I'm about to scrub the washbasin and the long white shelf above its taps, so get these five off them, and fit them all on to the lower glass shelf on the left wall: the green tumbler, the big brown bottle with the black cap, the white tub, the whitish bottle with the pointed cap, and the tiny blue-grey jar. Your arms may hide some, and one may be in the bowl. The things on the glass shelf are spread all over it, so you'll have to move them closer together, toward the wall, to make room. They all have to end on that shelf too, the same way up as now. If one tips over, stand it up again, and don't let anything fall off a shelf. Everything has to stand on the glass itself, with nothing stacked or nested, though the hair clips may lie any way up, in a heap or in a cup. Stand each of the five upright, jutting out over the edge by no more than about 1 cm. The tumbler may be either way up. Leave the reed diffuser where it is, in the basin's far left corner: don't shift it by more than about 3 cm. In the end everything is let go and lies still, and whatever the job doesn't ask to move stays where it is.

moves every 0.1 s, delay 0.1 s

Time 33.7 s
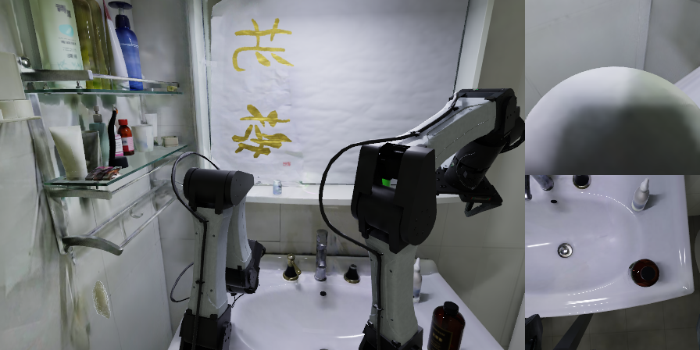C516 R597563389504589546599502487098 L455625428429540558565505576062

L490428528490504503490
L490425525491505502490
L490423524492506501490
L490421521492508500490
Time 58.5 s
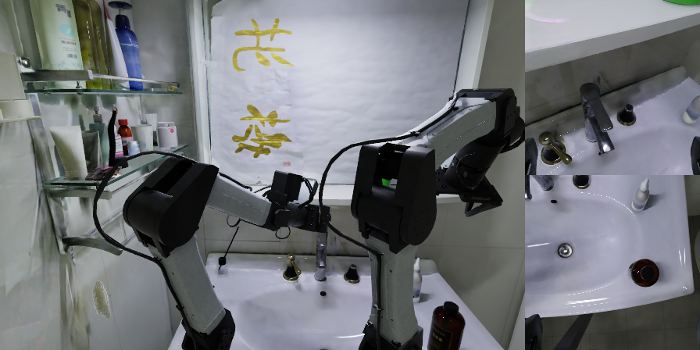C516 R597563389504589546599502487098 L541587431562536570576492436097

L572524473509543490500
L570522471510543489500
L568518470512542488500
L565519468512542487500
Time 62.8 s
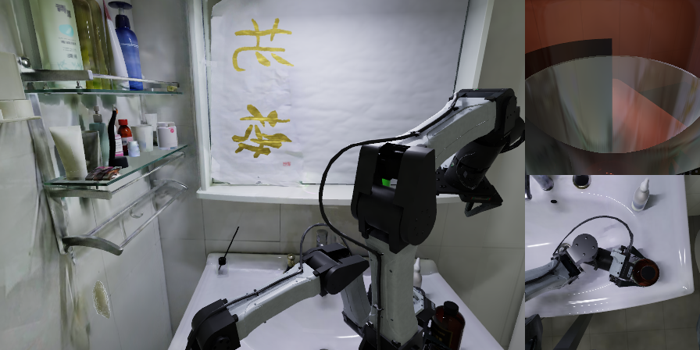C516 R597563389504589546599502487098 L619654389588509454454498411069

L501506498498500502460
L503483499500499498490
L505460501502499495490
L502441512502493495490
L500422524502487495490
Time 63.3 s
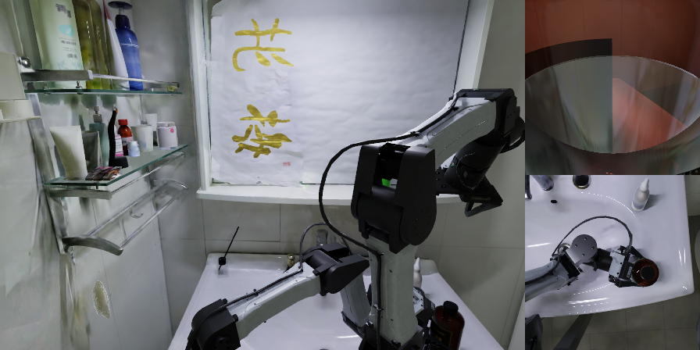C516 R597563389504589546599502487098 L618654389589511456456496410069

L495398536505478492490
L492376546508471488490
L483367554510465486490
L476370558511461485490
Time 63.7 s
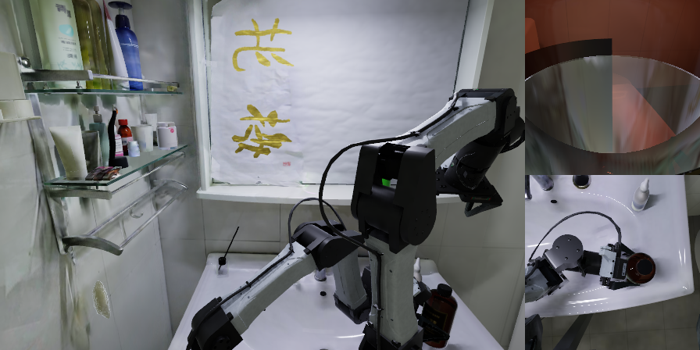C516 R597563389504589546599502487098 L612636396596518478478493403069

L467383555510459486490
L461396551509459488490
L455405548508459489490
L452408547509459488490
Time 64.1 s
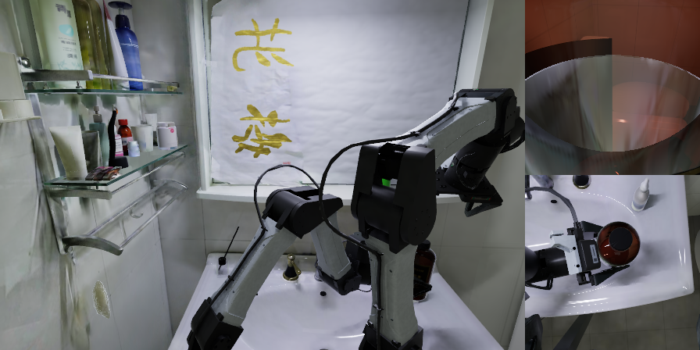C516 R597563389504589546599502487098 L600615408597519516516499401069

L447408547509459487490
L443408546510458487490
L438410543510458487490
L435412541510458487490
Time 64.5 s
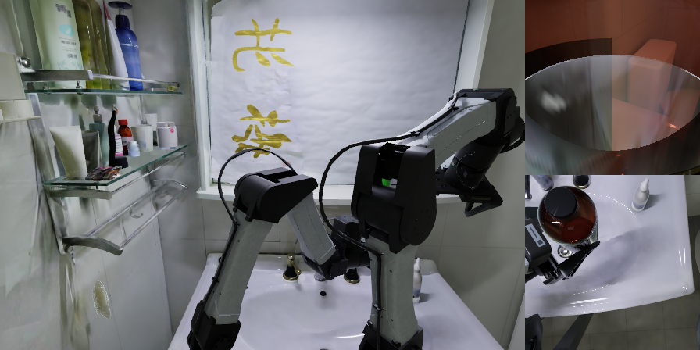C516 R597563389504589546599502487098 L582598420581518555555506417069

L431416538509458487490
L428420535509458487490
L425418533509458486490
L424415530510458485490
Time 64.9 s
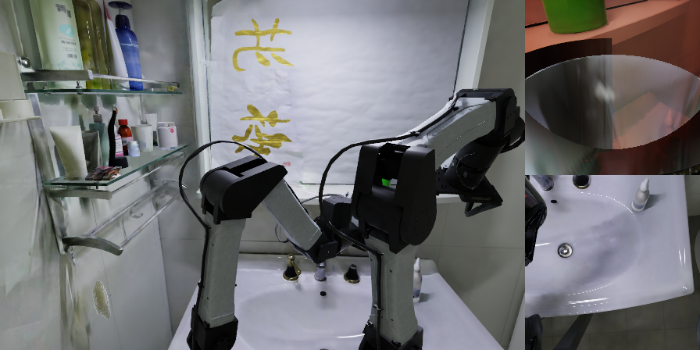C516 R597563389504589546599502487098 L564583430555513582582510444069

L421418527510459485490
L419420524510459486490
L418422521510459486490
L418421517511459486490
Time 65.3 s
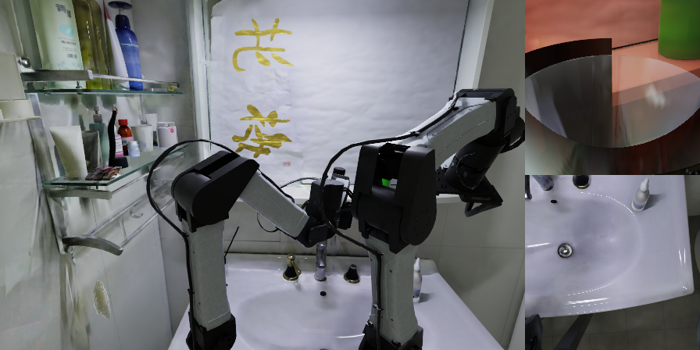C516 R597563389504589546599502487098 L545573437525510596596512474069

L418421513511459486490
L418422510511460486490
L417425507511460489490
L416428504510461491490
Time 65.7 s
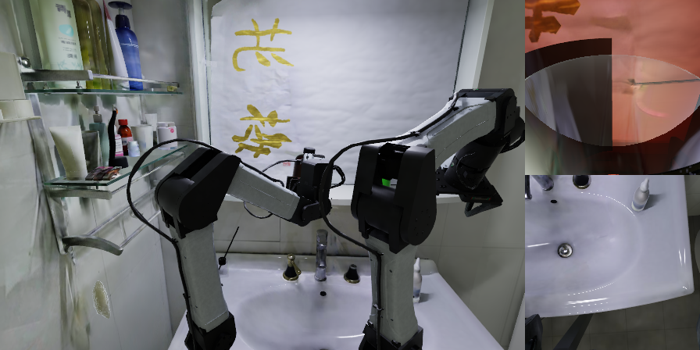C516 R597563389504589546599502487098 L524559443488505599599511512069

L417435502509461493490
L420440501508461494490
L420441498508462495490
L421443497507462495490
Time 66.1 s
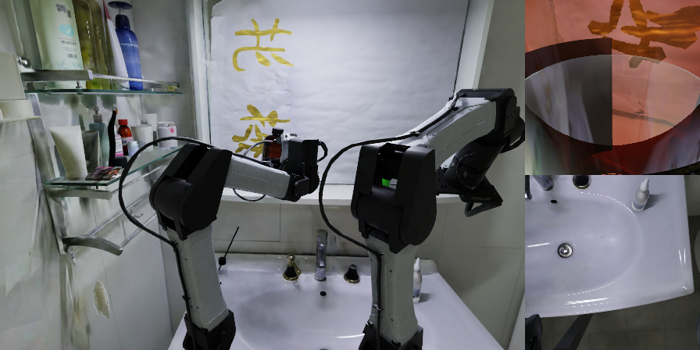C516 R597563389504589546599502487098 L497544448447501585585508553069

L421447497506463496490
L422451497505464497490
L422454496505466498490
L422456496504467498490
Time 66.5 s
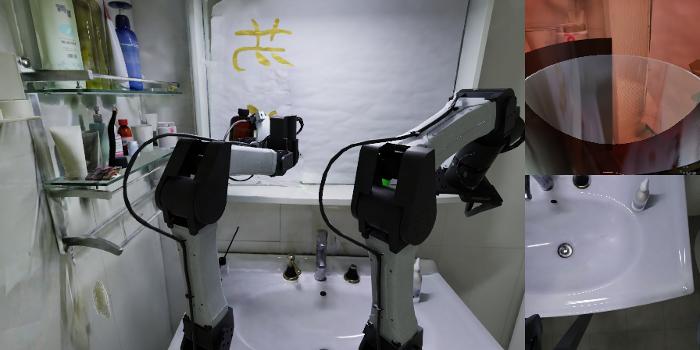C516 R597563389504589546599502487098 L476534451422499562562506578069

L422458497505470498490
L423459498505473498490
L432465502507482498490
L441470507509490498490
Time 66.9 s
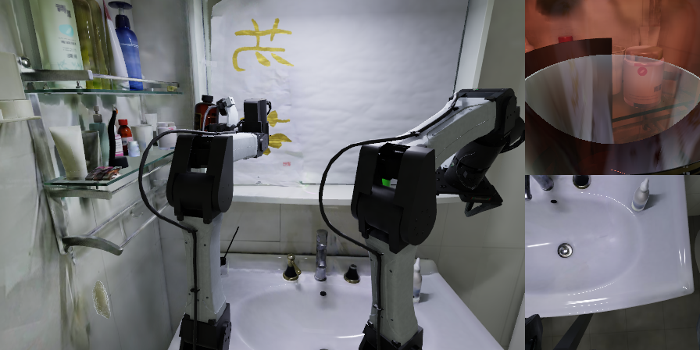C516 R597563389504589546599502487098 L449525453406499534534505594069

L453478508509498498490
L461483510509502498490
L468493508508504497490
L471501506508503495490
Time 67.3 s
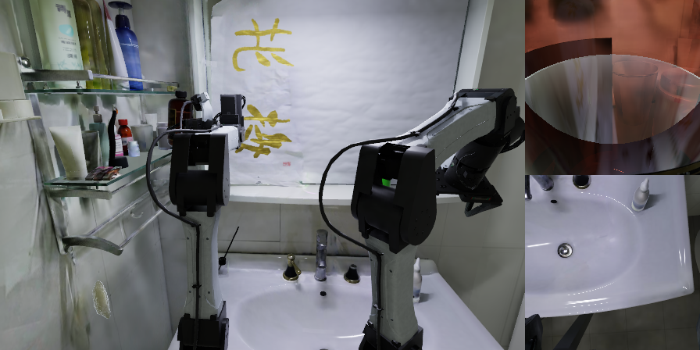C516 R597563389504589546599502487098 L433526457404500528528503596069

L473504504506502493490
L473502503505502492490
L472491502507501492490
L471481500509500493490
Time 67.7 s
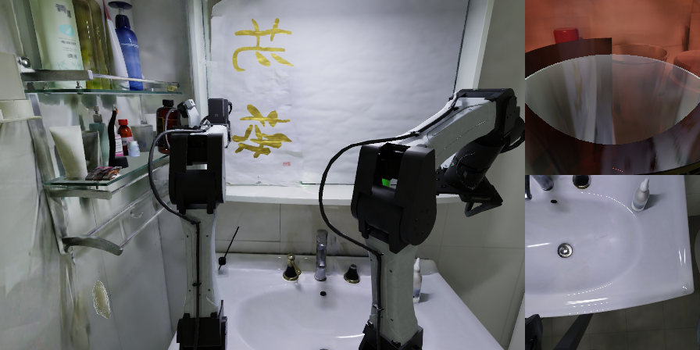C516 R597563389504589546599502487098 L424531460405508529529504596069

L472473499511499497490
L475468499512499501490
L483475495511499502490
L490478492510499502490
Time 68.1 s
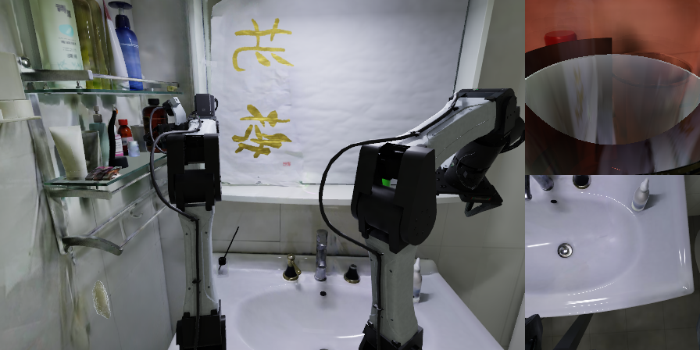C516 R597563389504589546599502487098 L416530461404510528528502596069

L496477491511499502490
L498477490511499502490
L499488493505499501490
L500497496500498501490
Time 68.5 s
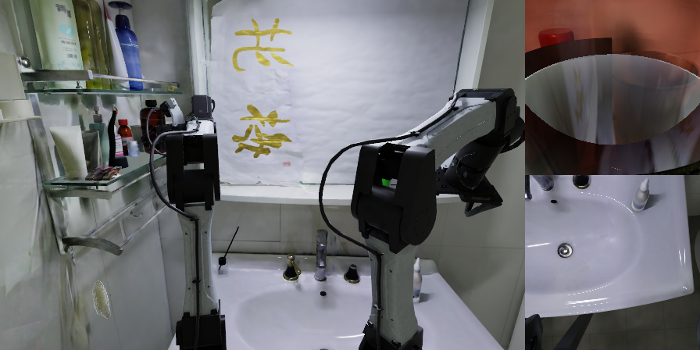C516 R597563389504589546599502487098 L416531461405511528529503596069

L500495495
L500495495
L499495495
L499494494
L499494494
L499495495
L499495495
L499495495
L500494495
L500494495
L499494495
L499495494
L499495494
L500496496501499501505
L499497497
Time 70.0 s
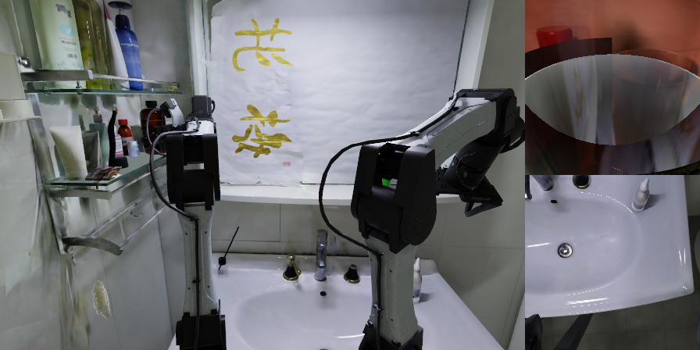C516 R597563389504589546599502487098 L416531462405510528528503596069

L500497497501499500514
L500497497500499500511
L500497497500499500507
L500497497
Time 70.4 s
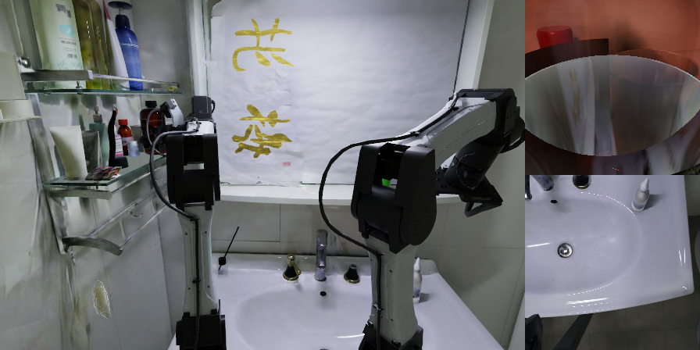C516 R597563389504589546599502487098 L416531461404510528528502596080

L500497497
L500497497
L510494490502497500500
L521491483504496500500
L533492478504496500500
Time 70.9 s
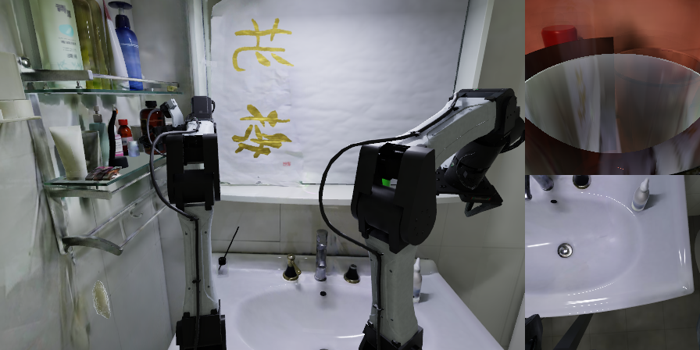C516 R597563389504589546599502487098 L418531460404510525526503597080

L543491475503497500500
L553488473504499500500
L559487474505501500500
L570495483504508500508
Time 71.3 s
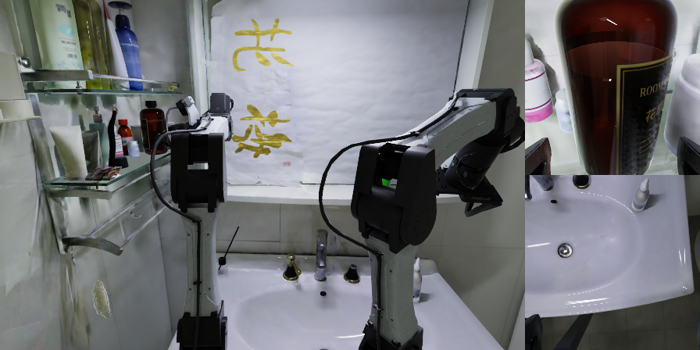C516 R597563389504589546599502487098 L437529456405509529529501596081

L577501490503514500508
L581504497504521498511
L582507503505525497506
L582508505504527497508
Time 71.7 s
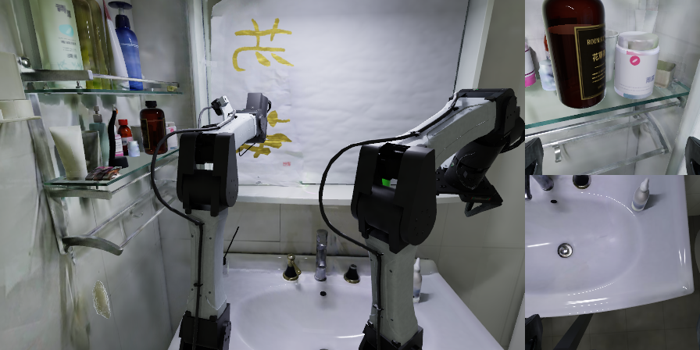C516 R597563389504589546599502487098 L465531456414509551551498586094

L583508506502529498505
L585507506502530498500
L585506505503530498500
L587510506503531498500
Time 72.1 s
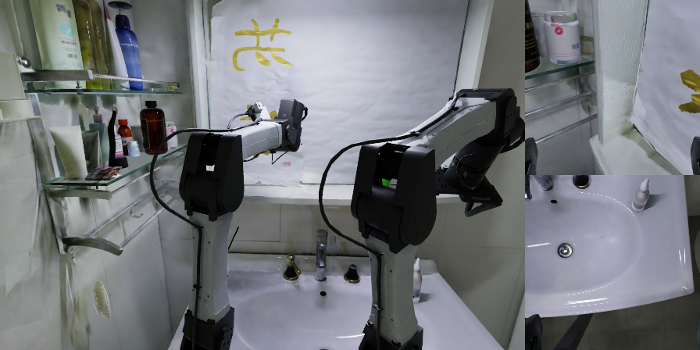C516 R597563389504589546599502487098 L494535458434510575575498566097

L590515507502531498500
L591514505503532498500
L593514504503532498500
L594519503503533499500
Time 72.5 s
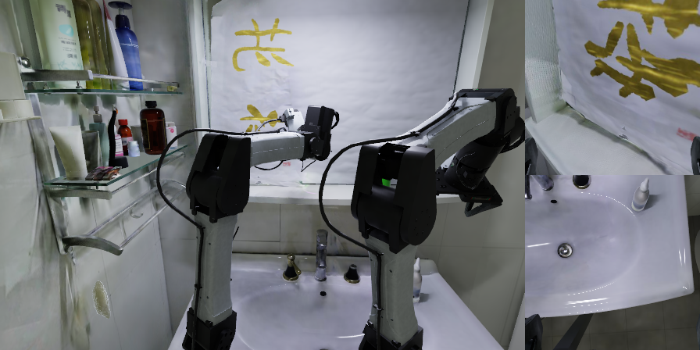C516 R597563389504589546599502487098 L521539457461509592592494540097

L596521501503534500500
L596521498504535500500
L596518495505536500500
L596513492508536499500
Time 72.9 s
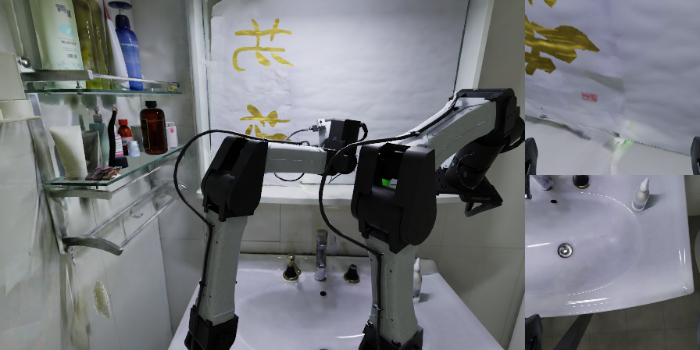C516 R597563389504589546599502487098 L550546456493507599600494508097

L596508490509536498500
L592510487509534499500
L588512486509533500500
L574508486509528499500
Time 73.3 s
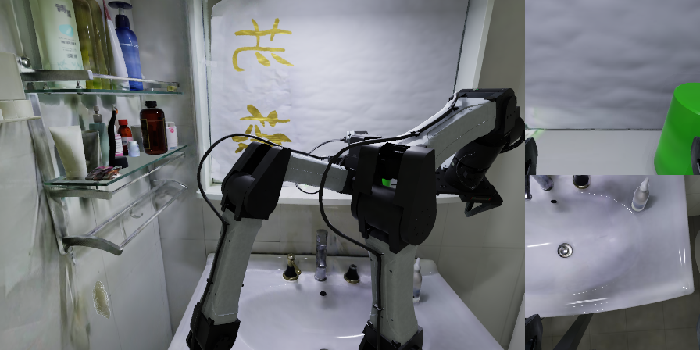C516 R597563389504589546599502487098 L575554452523504597597496477097

L561504487508524498500
L543499490507517498500
L530496493505512498500
L515504498502507500500
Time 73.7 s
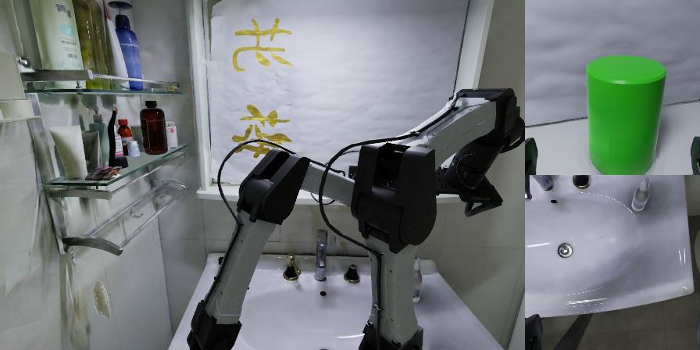C516 R597563389504589546599502487098 L587558451536502593593498464097

L505513501499503503500
L503513501499502503500
L503512501499502503500
L504512500499502503500
L504512500499502503500
L505511499499502503500
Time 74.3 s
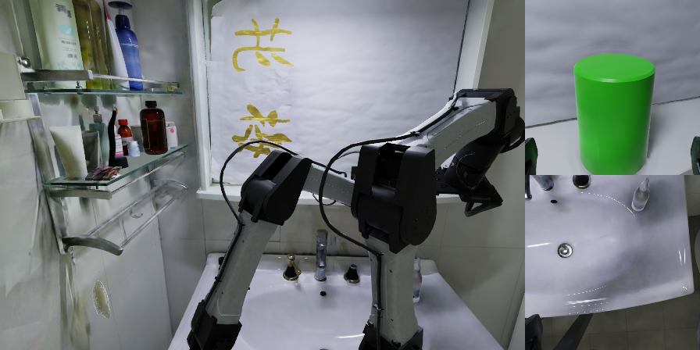C516 R597563389504589546599502487098 L587559451537502593593498463097

L505511499499502502500
L504510499499502502500
L504510500
L504510500
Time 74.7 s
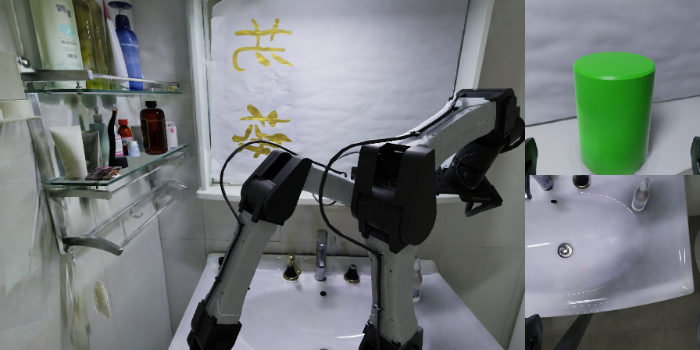C516 R597563389504589546599502487098 L587559451537503593593499463097

L504509500
L504509499
L504509499
L504509499
L504509500
L504509500
L504509500
L504508499
L504508499
L504507499
L503507499
L503507500
L503507500
L503507499
L504507499
L504507499
L503507500
L503507500
L508503508501504500500
L512498516503505498500
L516506528502505500500
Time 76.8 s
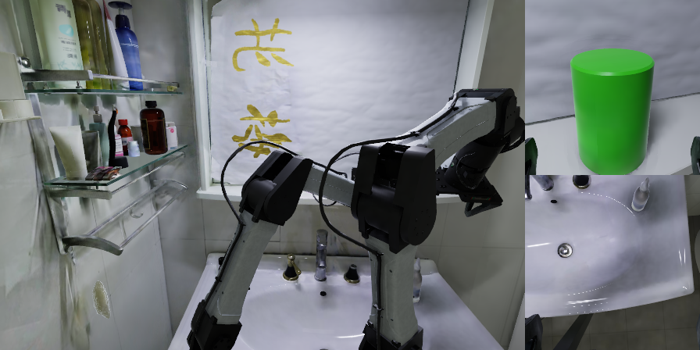C516 R597563389504589546599502487098 L589561452538504592592499462097

L516512537500504502500
L515513539500503502500
L516514537500502503500
L515511531500502502500
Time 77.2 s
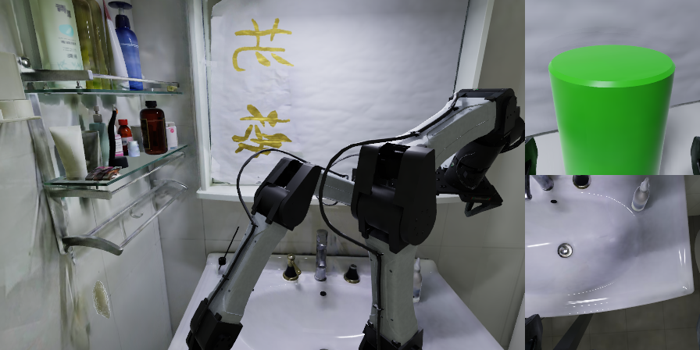C516 R597563389504589546599502487098 L593565466538504592592499462097

L514508526
L510504519501502501500
L507501515502502500500
L504500509501502500460
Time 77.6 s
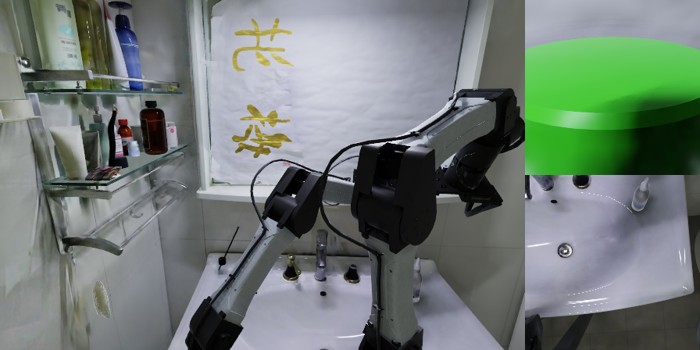C516 R597563389504589546599502487098 L596567472538503592592500462089

L503500505501502500460
L502500502501502500460
L502500502501502500460
L502500502501502500460
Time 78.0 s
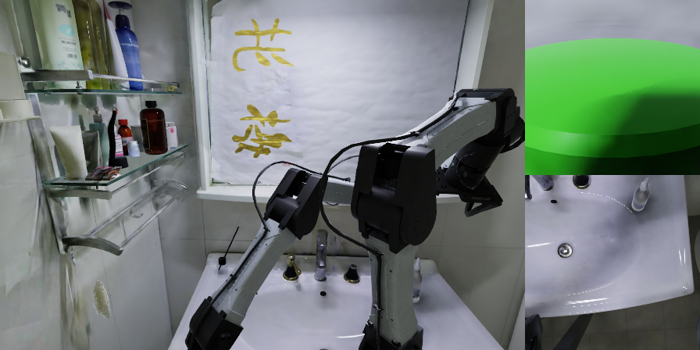C516 R597563389504589546599502487098 L596567472539503592592500461081

L499489501500501501490
L496479500499500502490
L480463501497493501490
L464447500497485498490
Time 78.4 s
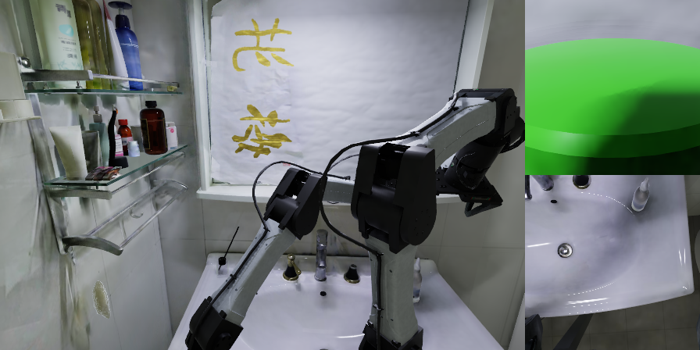C516 R597563389504589546599502487098 L595566473537508593593502463081

L441439496498478497490
L422431490499472495490
L407428484501470494490
L401433482502468494490
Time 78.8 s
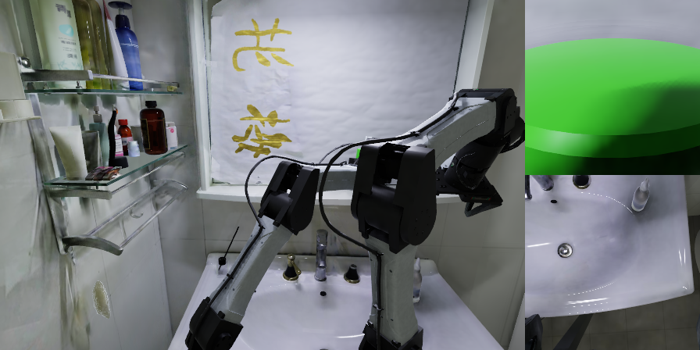C516 R597563389504589546599502487098 L580553471517511598598503482081

L401449480502469496490
L403463480501469498490
L405474478500470499490
L406475476500471499490
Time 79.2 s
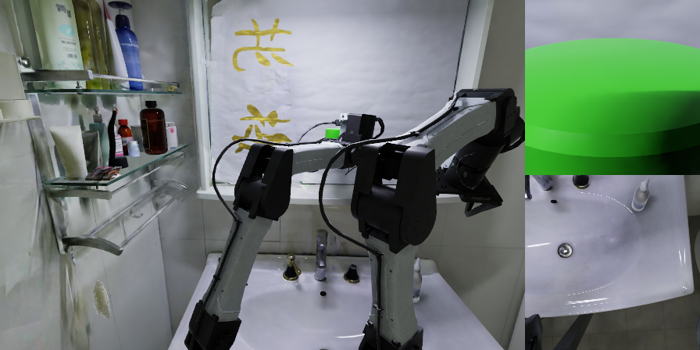C516 R597563389504589546599502487098 L552541466488510599599503512081

L406475473501472499490
L405474471502472499490
L406475469503472499490
L407478468503473500490
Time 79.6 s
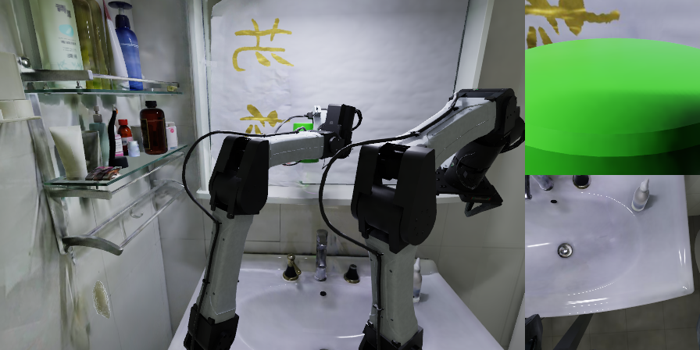C516 R597563389504589546599502487098 L525535460462510592592504538081

L409482467503473500490
L411484466503474501490
L413484464504474500490
L414486463503474500490
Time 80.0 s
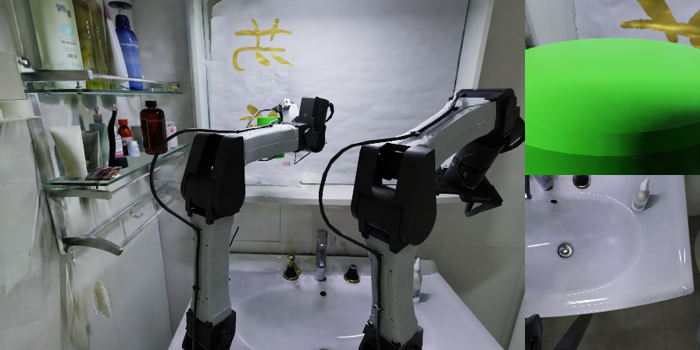C516 R597563389504589546599502487098 L498530453439507579579505561081

L415486462504474500490
L417488461503475500490
L418491460503475501490
L420490460503475500490
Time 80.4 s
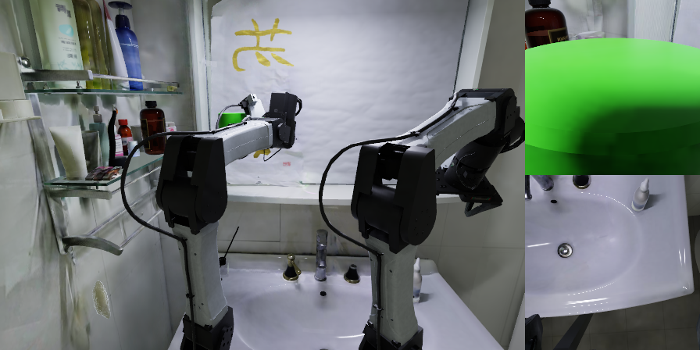C516 R597563389504589546599502487098 L471527444420505560560504580081

L425492460501477501490
L431491462500478501490
L444493469501483500490
L454493476503488499490
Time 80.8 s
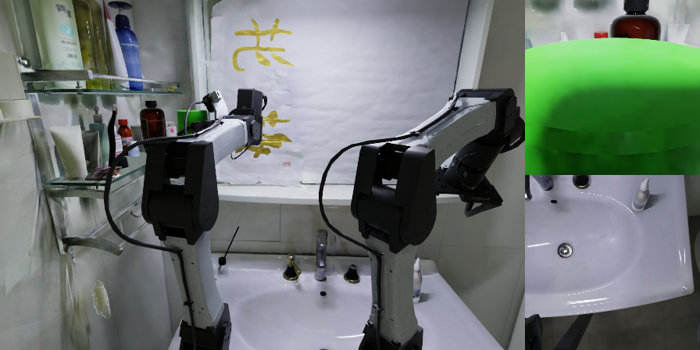C516 R597563389504589546599502487098 L445524433407504536536501593081

L469495483502492500490
L478496486502495500490
L490499493501498500490
L496502497500499500490
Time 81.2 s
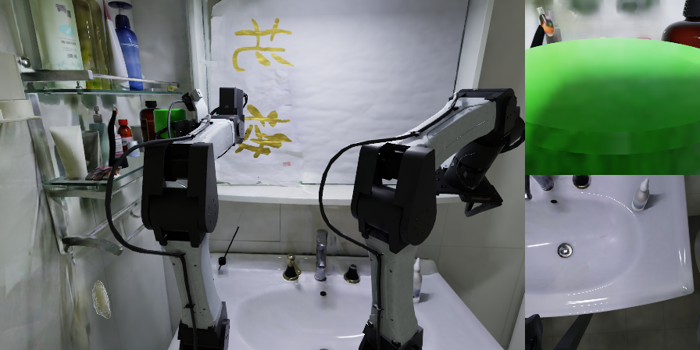C516 R597563389504589546599502487098 L438524430405504530530501595081

L499502499
L500501498
L500501498
L500501498
L499501498
L499502498
L500501498
L500501498
L499501498
L499501498
L500501498
L500501498
hold
L495494500502502501490
L490487502504504501490
L481487509504505502490
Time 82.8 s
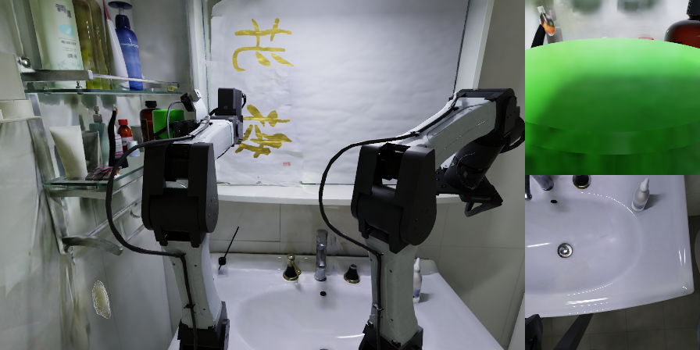C516 R597563389504589546599502487098 L437524431405504530530503595081

L474487513505505503490
L471496514504505502490
L472503515503505502490
L472508516502505501490
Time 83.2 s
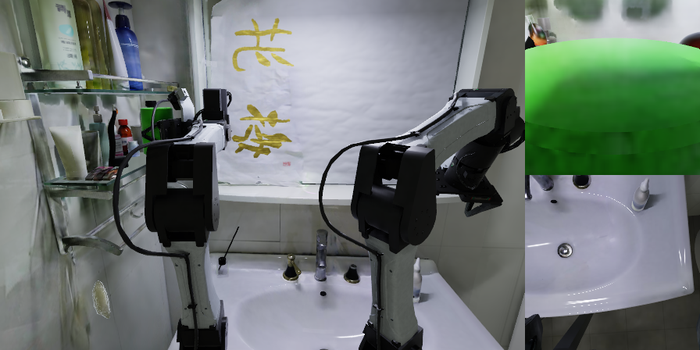C516 R597563389504589546599502487098 L426523433405502530530500595081

L472511518501505501490
L471503517502504502490
L471493515503504502490
L475489511504503502490
